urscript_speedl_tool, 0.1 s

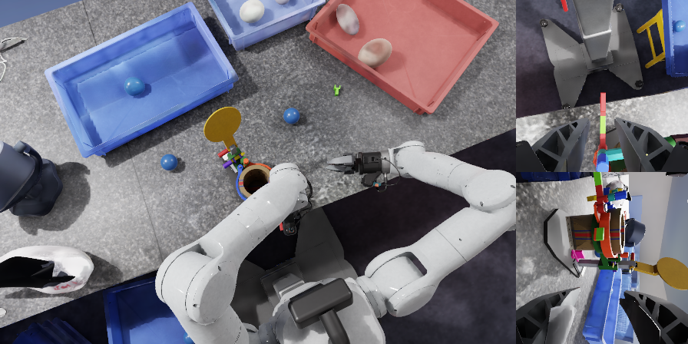R 240 1060 295, -96 26 0, -26 -96 7, 44. L 79 1022 109, 2 98 -19, -98 -1 -18, 23. Camera 1257, 0 97 24, 100 0 0

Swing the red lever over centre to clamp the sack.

speedl(in_tool([0.000, 0.000, 0.000, 0.00, 0.00, 0.00]), a=5) # right
rq_move(115) # right
speedl(in_tool([-0.001, 0.001, 0.030, 0.00, 0.00, 0.00]), a=5) # left
rq_move(177) # left
